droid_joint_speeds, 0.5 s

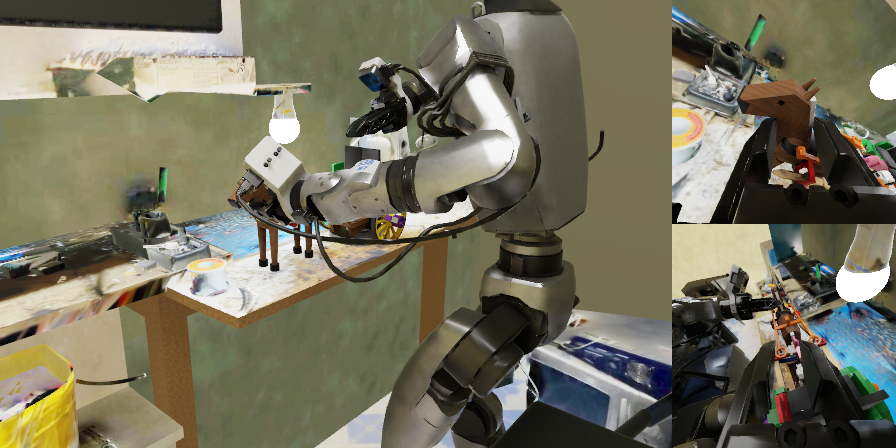R joints -66 -57 67 -33 83 12 0, 208 65 189, 14 94 -33, 94 -22 -24, 22. L joints 34 35 22 -25 -73 6 -13, 221 256 114, 98 -14 -17, -2 -83 56, 33. Camera -363 749 302, 64 -71 -29, -74 -67 0

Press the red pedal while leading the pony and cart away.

[0.43, -0.23, -0.04, -0.21, -0.15, -0.40, -0.10, 0.72, 0.00, 0.00, 0.00, 0.00, 0.00, 0.00, 0.00, 1.00]
